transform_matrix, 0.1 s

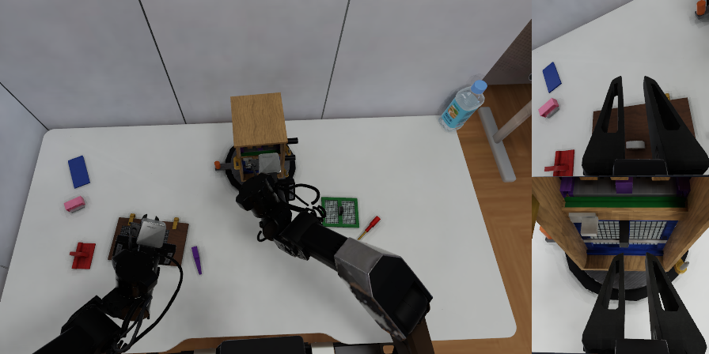R 432 -26 128, 86 6 -51, 6 -100 -1, 18. L 311 219 175, 93 4 -38, -12 -91 -40, 19. Camera 72 -12 879, 42 -1 -91, -5 -100 -1
right matrix: 0.513 0.064 0.856 0.432 0.022 -0.998 0.062 -0.026 0.858 -0.012 -0.514 0.128; gripper: 0.018
left matrix: 0.356 -0.125 0.926 0.311 -0.421 -0.906 0.040 0.219 0.834 -0.404 -0.375 0.175; gripper: 0.019

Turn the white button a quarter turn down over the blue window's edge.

right matrix: 0.481 0.076 0.874 0.415 -0.005 -0.996 0.090 -0.046 0.877 -0.048 -0.478 0.139; gripper: 0.019
left matrix: 0.337 -0.143 0.930 0.322 -0.500 -0.865 0.048 0.196 0.798 -0.481 -0.364 0.166; gripper: 0.018
